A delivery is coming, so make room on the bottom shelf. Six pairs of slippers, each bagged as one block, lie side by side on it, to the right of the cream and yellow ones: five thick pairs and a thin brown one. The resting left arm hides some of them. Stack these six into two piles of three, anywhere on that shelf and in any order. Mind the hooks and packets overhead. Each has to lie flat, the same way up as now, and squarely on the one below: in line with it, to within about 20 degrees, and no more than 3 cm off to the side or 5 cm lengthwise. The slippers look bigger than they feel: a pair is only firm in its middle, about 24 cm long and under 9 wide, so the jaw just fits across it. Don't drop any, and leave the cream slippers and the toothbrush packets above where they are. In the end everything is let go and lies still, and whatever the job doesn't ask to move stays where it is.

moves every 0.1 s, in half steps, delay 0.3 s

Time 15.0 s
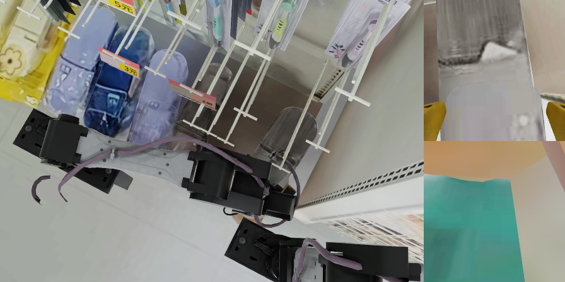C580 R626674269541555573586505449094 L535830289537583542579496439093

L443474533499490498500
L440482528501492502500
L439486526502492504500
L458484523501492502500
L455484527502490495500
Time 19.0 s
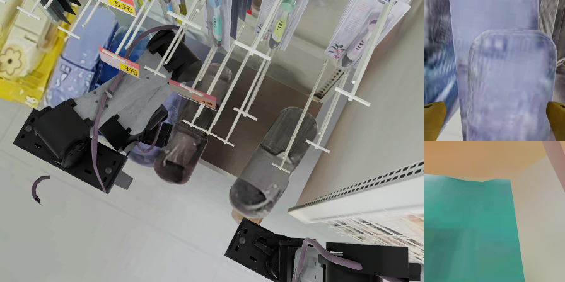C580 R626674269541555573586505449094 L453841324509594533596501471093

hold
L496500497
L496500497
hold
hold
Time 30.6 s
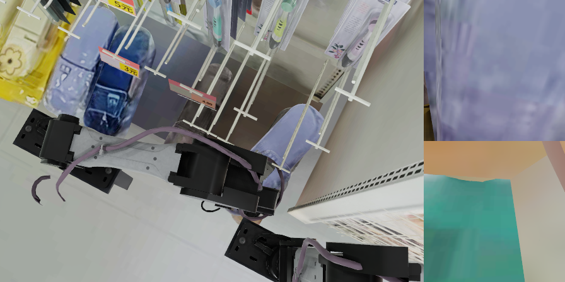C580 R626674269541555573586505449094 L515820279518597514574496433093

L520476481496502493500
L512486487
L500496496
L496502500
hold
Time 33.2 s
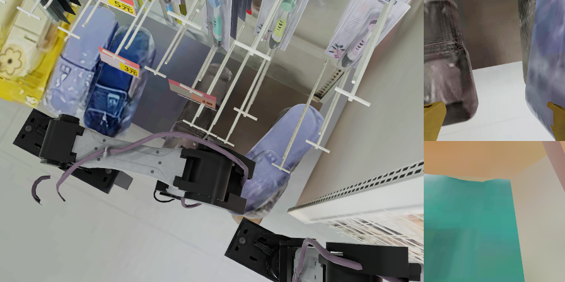C580 R626674269541555573586505449094 L492822292528591531581495442093

L440544584532472497500
L437550575530476501500
L439550562526480503500
L444548553521482503500
L449540546520484503500
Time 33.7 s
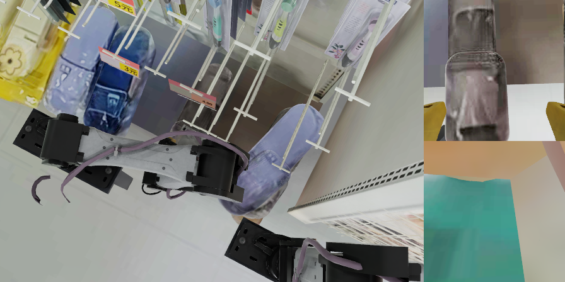C580 R626674269541555573586505449094 L482831304524585547589500454093

L460526536515488504500
L478522527512492501500
L488520522509494500500
L492522520508494498500
L488520520509494500500
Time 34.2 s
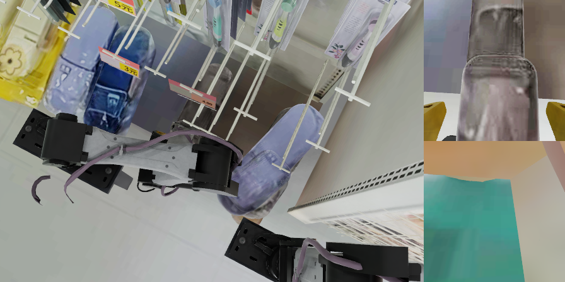C580 R626674269541555573586505449094 L477839310521581555592503461093

L483520520508494503500
L482518518508494503500
L482518518508494503500
L478518518508494503500
L471514519507496505500
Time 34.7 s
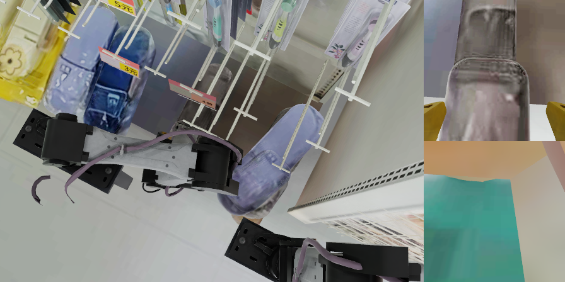C580 R626674269541555573586505449094 L481842310524580556592499462093

L468512521508496507500
L467510519508496507500
L469510518508496507500
L469510518508496507500
L470510520508496507500
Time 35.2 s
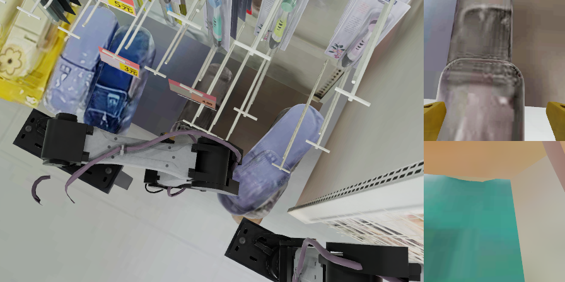C580 R626674269541555573586505449094 L482843310525579556593497462093

L472506516505496506500
L483502511504498504500
L496500504
hold
hold
hold
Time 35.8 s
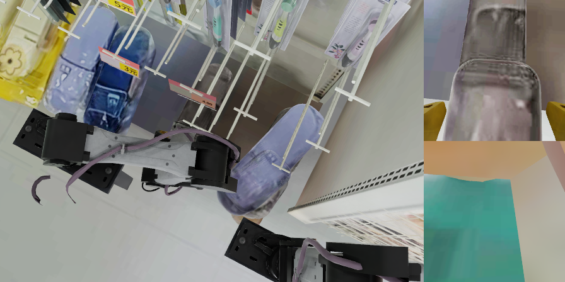C580 R626674269541555573586505449094 L479844312522578558593500464093

hold
L495510498499500503500
L490516498496498506500
L491520500496498504500
L497520499
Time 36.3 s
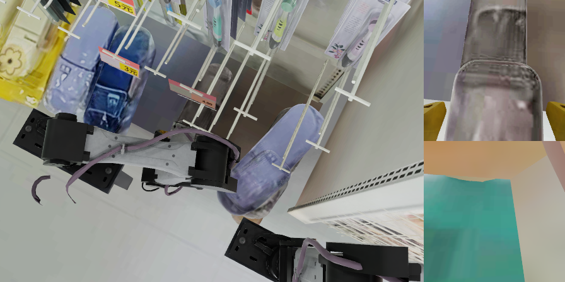C580 R626674269541555573586505449094 L478845313522578559593501464093

L500520496
L501520493
L501522493
L502524495
L501528493
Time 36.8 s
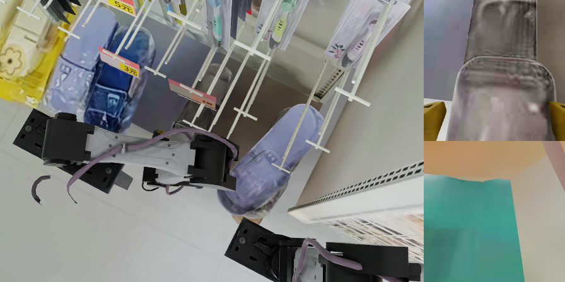C580 R626674269541555573586505449094 L477848313519578559594503465093

L499528494
L499530494
L499530494
L502530495
L506530495
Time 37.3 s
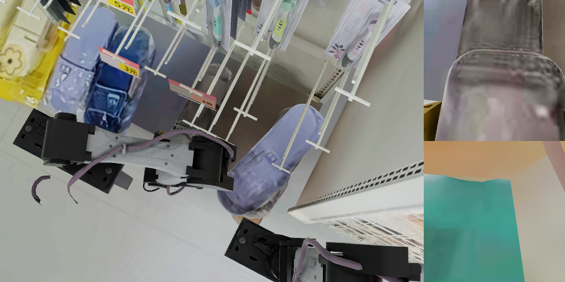C580 R626674269541555573586505449094 L477853313519578559594503465093

L504520494496500500468
L502510495496500500468
L499506494496500500482
L499506494496502500485
L501506493496500500486
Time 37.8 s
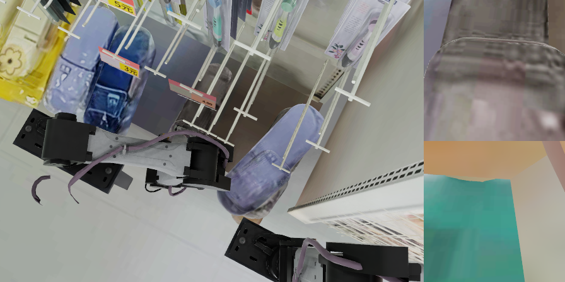C580 R626674269541555573586505449094 L477858313519578559594503465079

L499506494496500500487
L501504493496500500487
L527474500501498488490
L555442503505494479490
L536410500504488485490
L522384500505482488490
L507360496504472489490
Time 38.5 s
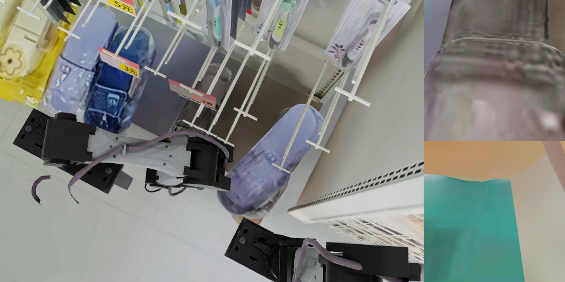C580 R626674269541555573586505449094 L477857313520579559594503465076

L490350494504466494490
L478344488506462490490
L478344484511462486490
L473350473517472485490
L470354468520480486490
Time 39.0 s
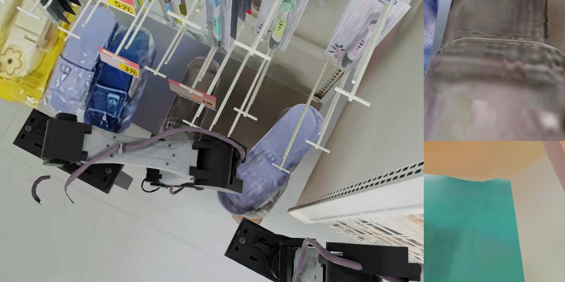C580 R626674269541555573586505449094 L473836311508582557597507477076

L476356465518492491490
L484356468515498495490
L504366473504504500490
L518380478493508504490
L528398488480510510490
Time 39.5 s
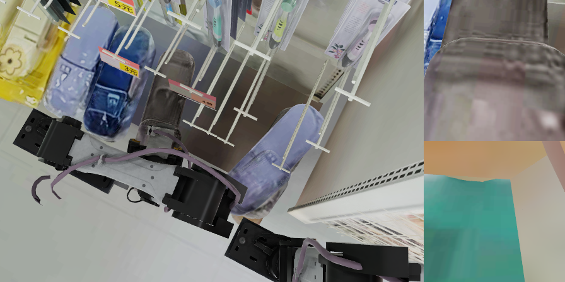C580 R626674269541555573586505449094 L462808304494578563598518487076

L528412502471514519490
L525430519469520522490
L522444525466528522490
L514454531470536515490
L505458536472540512490
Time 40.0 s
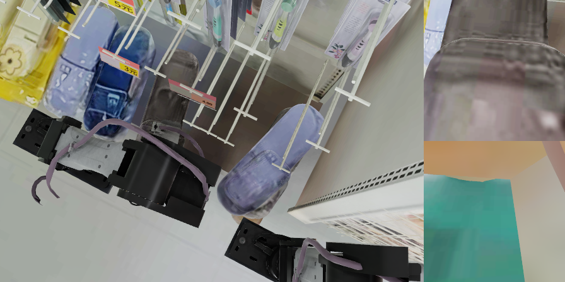C580 R626674269541555573586505449094 L466787299489585552596522484076

L498464541479538504490
L498466544486536498490
L501470542494534492490
L500470540499532489490
L495472538504528487490
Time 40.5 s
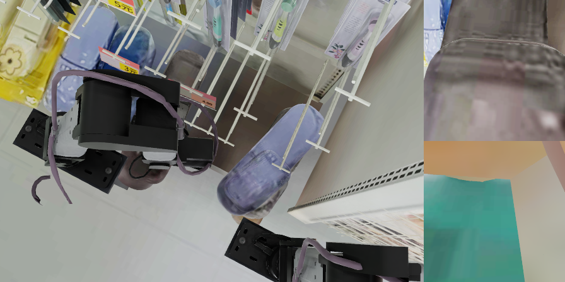C580 R626674269541555573586505449094 L466779305487594533591524467076

L488474538506526486490
L487476536508530485490
L490478534507534487490
L481482539503530492490
L474486542499526494490
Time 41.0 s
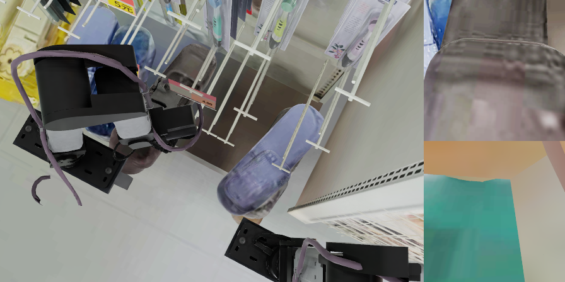C580 R626674269541555573586505449094 L464776311500596529587514453075

L477486548498522492490
L487486549498522487490
L493484548501526484490
L494484546502530481490
L488482542503530480490
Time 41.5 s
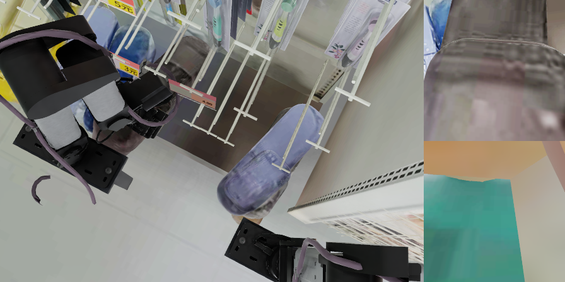C580 R626674269541555573586505449094 L456774319506597525584508447075

L485480541504530478490
L489478535510532475490
L491476531514536475490
L487474527519540475490
L480470528523540475490
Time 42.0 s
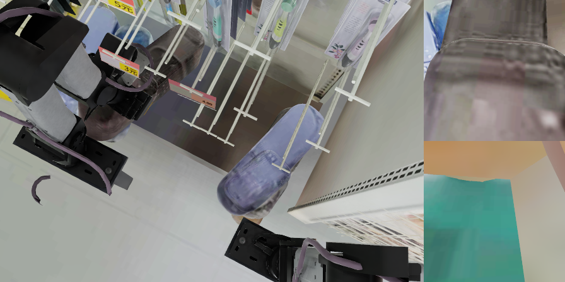C580 R626674269541555573586505449094 L449774328515597521582500443075

L474476515522538478490
L471482505520540478490
L469490505520540481490
L467494510519542484490
L461500538527544486490
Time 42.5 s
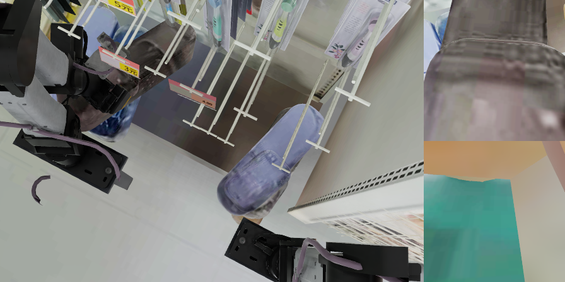C580 R626674269541555573586505449094 L439772331526594522576494436075

L454504559535546489490
L468500556534538492490
L471510544530526489490
L470522533528514484490
L468526530523508484490
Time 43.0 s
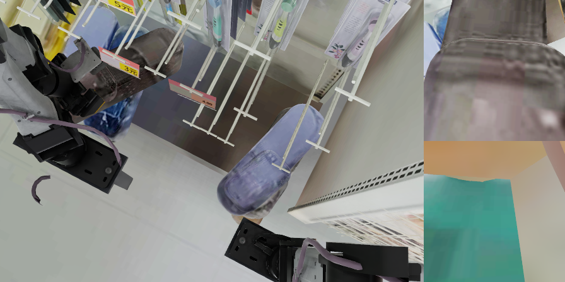C580 R626674269541555573586505449094 L426776332533592519565492425075

L463530539526498485490
L463534541527488482490
L467532537523484479490
L471530539521480480490
L467530550524478481490
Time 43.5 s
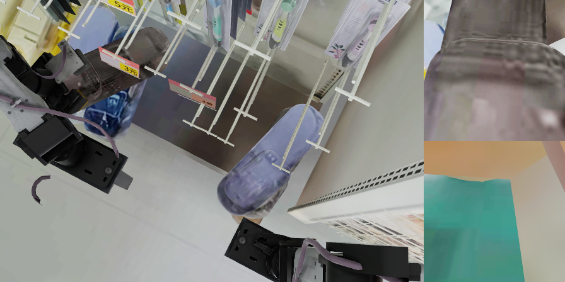C580 R626674269541555573586505449094 L416785335537590524563494423075

L461532556525472483490
L478514545522478482490
L482514540520476483490
L485518541520476483490
L479524542519474484490
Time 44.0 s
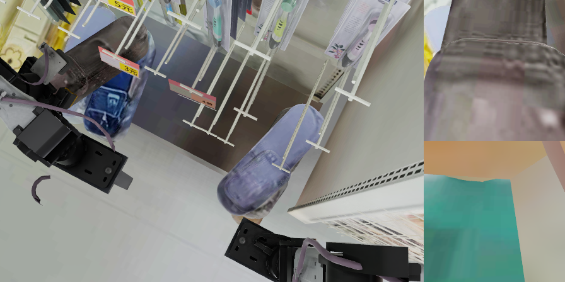C580 R626674269541555573586505449094 L406798340536587534574496432075

L482516540518476482490
L492500533516482483490
L503498528516488483490
L505500524515490486490
L506502521513492487490
